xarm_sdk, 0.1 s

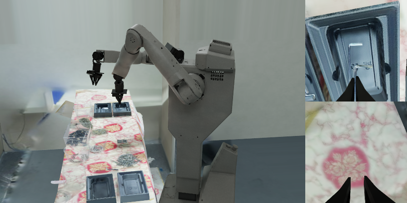R 752 -253 127, 12 19 -97, 98 -15 9, 18. L 500 -70 60, 2 -11 -99, -98 -20 0, 2. Base. Head 22 56. Camera -178 2013 866, 20 -92 -34, -98 -21 0
right.set_servo_cartesian([751.7, -253.3, 127.3, 174.9, -11.8, 82.2])
right.set_gripper_position(170)
left.set_servo_cartesian([499.7, -70.3, 60.1, -180.0, -6.2, -78.5])
left.set_gripper_position(20)
base.move(0.0, 0.0, 0.0)
head.move(21.8, 56.3)

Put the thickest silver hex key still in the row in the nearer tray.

right.set_servo_cartesian([751.7, -253.3, 127.5, 175.1, -11.8, 82.2])
right.set_gripper_position(169)
left.set_servo_cartesian([499.9, -70.6, 48.4, -180.0, -6.2, -78.5])
left.set_gripper_position(0)
head.move(21.8, 56.4)
